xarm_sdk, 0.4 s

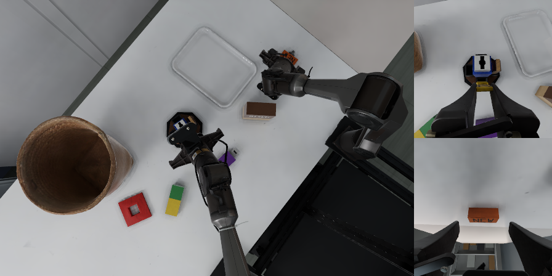R 334 -375 49, 3 -66 -75, 100 5 0, 83. L 408 32 152, 50 -16 -85, -29 -96 0, 25. Camera 335 44 938, 5 -6 -100, -77 -64 0
right.set_servo_cartesian([334.4, -374.9, 49.4, -179.6, 41.2, 93.3])
right.set_gripper_position(711)
left.set_servo_cartesian([408.2, 31.6, 151.5, 179.8, -31.8, -16.8])
left.set_gripper_position(211)

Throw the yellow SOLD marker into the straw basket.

right.set_servo_cartesian([334.4, -374.9, 49.3, -179.6, 41.2, 93.4])
right.set_gripper_position(712)
left.set_servo_cartesian([358.7, 53.5, 238.5, 171.9, -45.4, -17.5])
left.set_gripper_position(0)
